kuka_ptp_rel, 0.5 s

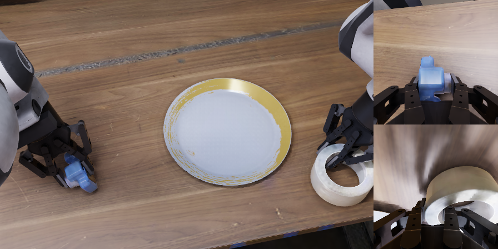R joints -2 25 -20 -133 44 129 -25, 420 -349 28, -10 49 -87, -98 -20 0, 23. L joints -10 35 6 -112 -28 117 145, 486 138 32, -44 -34 -83, -17 94 -29, 42. Camera 14 26 864, 54 -12 -84, -22 -98 0

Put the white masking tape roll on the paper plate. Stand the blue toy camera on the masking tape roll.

R: PTP_REL {A1 0.33, A2 -4.57, A3 -0.94, A4 -1.16, A5 -3.44, A6 -1.97, A7 3.20}
R: GRIP(0.2)
L: PTP_REL {A1 -0.15, A2 -6.84, A3 0.66, A4 -1.21, A5 1.84, A6 -5.11, A7 -2.55}
L: GRIP(2.3)
